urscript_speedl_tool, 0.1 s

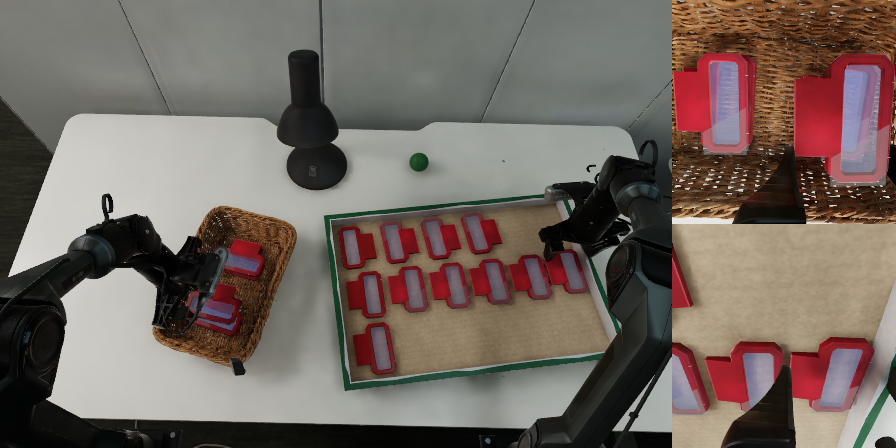R 476 823 369, 1 99 -17, 100 0 8, 77. L -244 802 267, 22 97 -7, -22 -2 -97, 70. Camera 889, 1 89 46, 100 -1 0

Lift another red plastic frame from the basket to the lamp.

speedl(in_tool([0.031, -0.090, -0.151, 0.03, 0.43, 0.21]), a=5) # right
rq_move(60) # right
speedl(in_tool([0.048, -0.115, -0.056, 0.24, -0.84, -0.54]), a=5) # left
rq_move(105) # left
